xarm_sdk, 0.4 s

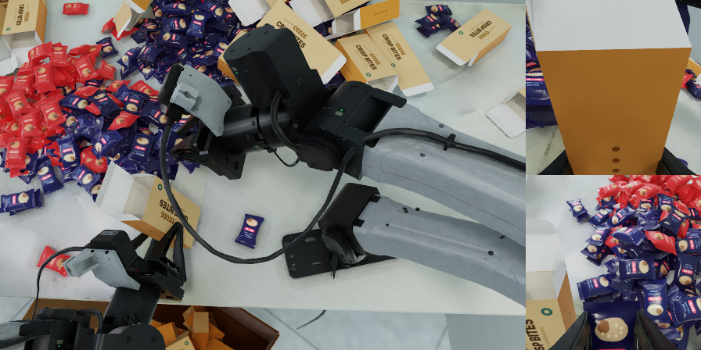R 148 -182 172, 30 79 -54, 93 -37 -2, 29. L 61 -128 78, 90 -41 -16, -31 -84 44, 40. Camera -127 -236 610, 42 -9 -90, -20 -98 0
right.set_servo_cartesian([148.0, -182.3, 171.5, -177.9, -57.4, 66.5])
right.set_gripper_position(247)
left.set_servo_cartesian([61.2, -128.4, 77.6, 110.1, -62.2, 47.4])
left.set_gripper_position(343)

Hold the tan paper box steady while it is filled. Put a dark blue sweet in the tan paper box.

right.set_servo_cartesian([150.0, -175.1, 187.4, -179.6, -60.5, 68.9])
right.set_gripper_position(230)
left.set_gripper_position(321)
